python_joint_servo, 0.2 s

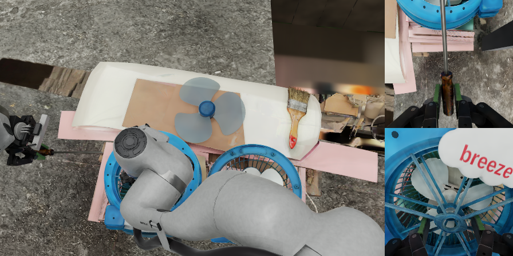R joints 24 17 26 -124 -16 140 37, 378 148 171, 7 -1 -100, 44 -89 4, 63. L joints 17 -15 12 -140 -14 117 128, 383 431 284, 0 -30 -95, -100 0 0, 19. Camera 78 -7 1261, 39 5 -92, 12 -99 0
right.servo_j([0.415, 0.289, 0.452, -2.164, -0.287, 2.442, 0.643])
right.gripper.move(0.063)
left.servo_j([0.296, -0.253, 0.211, -2.446, -0.249, 2.037, 2.233])
left.gripper.move(0.019)

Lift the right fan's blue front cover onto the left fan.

right.servo_j([0.416, 0.295, 0.449, -2.169, -0.293, 2.453, 0.647])
right.gripper.move(0.023)
left.gripper.move(0.000)
